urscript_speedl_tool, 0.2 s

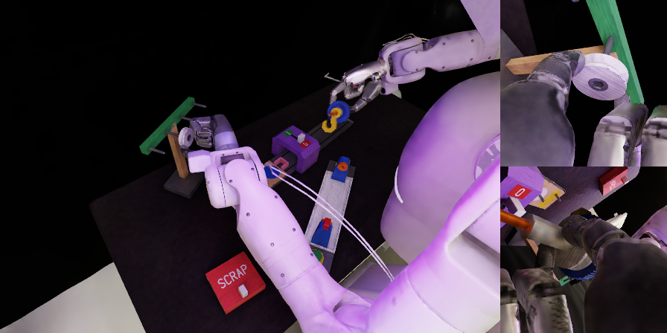R 261 508 665, -37 77 -52, 80 -1 -60, 14, tips -52 -84 193, -48 -103 193, -28 -77 100, -9 -79 93, 10 -87 83. L -151 462 503, -90 18 40, 31 -37 88, 43, tips -53 71 198, -53 127 200, -23 75 103, -3 77 97, 16 85 87. Camera 703, 0 75 66, 100 1 0

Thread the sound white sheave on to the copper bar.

speedl(in_tool([0.000, 0.000, 0.000, 0.00, 0.00, 0.00]), a=5) # right
rq_move(255) # right
set_thumb([0.000, 0.000, 0.000]) # right
set_index([0.000, 0.000, 0.000]) # right
set_middle([0.000, 0.000, 0.000]) # right
set_ring([0.000, 0.000, 0.000]) # right
set_little([0.000, 0.000, 0.000]) # right
speedl(in_tool([0.137, 0.056, -0.026, 0.01, -0.01, 0.00]), a=5) # left
rq_move(255) # left
set_thumb([0.000, 0.000, 0.000]) # left
set_index([0.000, 0.000, 0.000]) # left
set_middle([0.000, 0.000, 0.000]) # left
set_ring([0.000, 0.000, 0.000]) # left
set_little([0.000, 0.000, 0.000]) # left
